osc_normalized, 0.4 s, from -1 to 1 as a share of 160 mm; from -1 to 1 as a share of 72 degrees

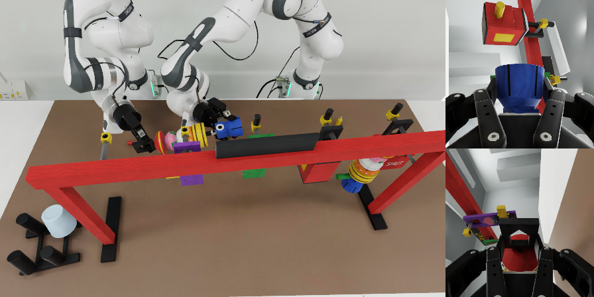R 558 -233 224, 80 60 4, -4 12 -99, 46. L 522 19 254, 70 61 36, -33 -17 93, 57. Camera 1047 -42 876, -58 3 -81, 3 100 2

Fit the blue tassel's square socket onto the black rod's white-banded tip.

[0.000, 0.001, -0.002, 0.000, 0.000, 0.000, 0.85, -0.003, -0.004, -0.003, 0.001, -0.001, 0.002, 0.62]
